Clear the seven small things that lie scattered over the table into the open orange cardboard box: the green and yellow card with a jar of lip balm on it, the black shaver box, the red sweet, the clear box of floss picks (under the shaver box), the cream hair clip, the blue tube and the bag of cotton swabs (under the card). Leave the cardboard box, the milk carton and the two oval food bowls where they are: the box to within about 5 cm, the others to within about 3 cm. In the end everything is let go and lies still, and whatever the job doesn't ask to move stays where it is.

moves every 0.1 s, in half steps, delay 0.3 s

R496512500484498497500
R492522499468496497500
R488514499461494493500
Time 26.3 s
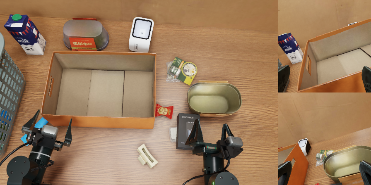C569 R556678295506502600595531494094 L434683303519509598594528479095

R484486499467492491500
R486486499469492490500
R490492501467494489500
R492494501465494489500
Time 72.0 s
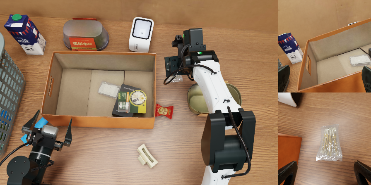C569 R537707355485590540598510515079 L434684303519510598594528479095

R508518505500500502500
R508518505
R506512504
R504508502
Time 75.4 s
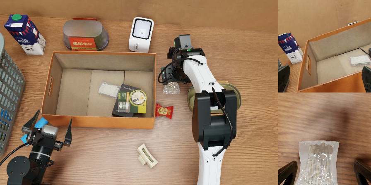C569 R537730351490598515599509510078 L434684303519510598594528479095

R491496507502500496490
R492496503502500498490
R496496502502502500490
R500496502500502500490
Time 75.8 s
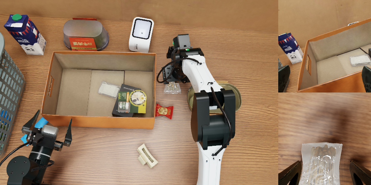C569 R537730352491598515599507511067 L434684303519510598594528479095

R502496502500500500490
R502496502502500500490
R502496500500500500490
R502496500500500500490
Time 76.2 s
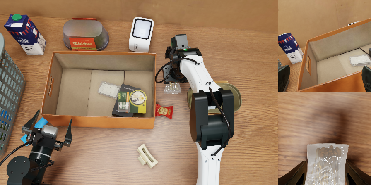C569 R535730352492599515599507510050 L434684303519510598594528479095

R502496500500500500490
R502496500500500500490
R502496500500500500495
R502496502502500500495
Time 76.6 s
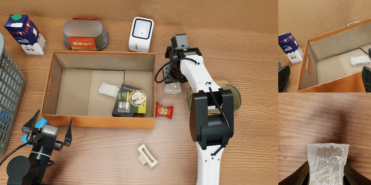C569 R535730352492598515599507510041 L434684303519510598594528479095

R500496502502500500495
R500496502502500500505
R500496502
hold
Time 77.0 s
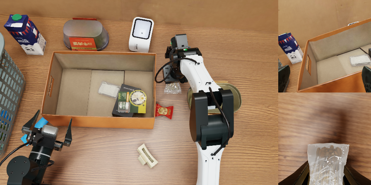C569 R535730352492599515599507510041 L434684303519510598594528479095

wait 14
R500476504504500502500
R499454510510500501500
R495418514510502503500
R491394515506502504500
R490370525508500505500
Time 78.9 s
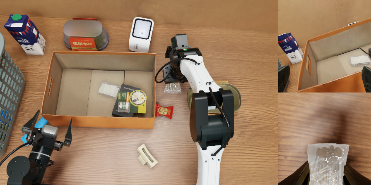C569 R535729352492598516599507510041 L434684303519510598594528479095

R491352537517496507500
R489342535523492506500
R486342531527488506500
R472352520527478506500
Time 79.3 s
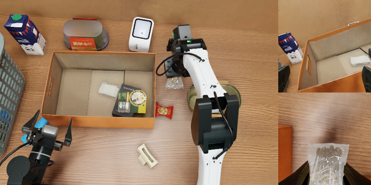C569 R535714353492598516599507510041 L434684303519510598594528479095

R457364509527470506500
R438392499522464504500
R421414490518460503500
R412440483514458499500
